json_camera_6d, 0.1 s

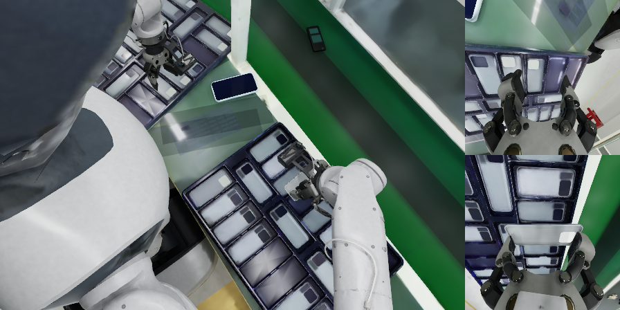R 210 74 782, -12 5 99, 77 -62 12, 111. L -223 -244 901, 4 56 83, -55 71 -45, 70. Camera 889, 0 -30 -96
{"right": {"position": [0.210, 0.074, 0.782], "rotation": [-0.623, -0.781, -0.036, 0.773, -0.622, 0.121], "gripper": 0.111}, "left": {"position": [-0.223, -0.244, 0.901], "rotation": [0.836, 0.435, -0.334, -0.548, 0.706, -0.450], "gripper": 0.070}}

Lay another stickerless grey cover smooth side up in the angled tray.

{"right": {"position": [0.190, 0.060, 0.773], "rotation": [-0.613, -0.770, -0.175, 0.768, -0.633, 0.098], "gripper": 0.121}, "left": {"position": [-0.197, -0.238, 0.883], "rotation": [0.862, 0.321, -0.392, -0.498, 0.675, -0.544], "gripper": 0.070}}
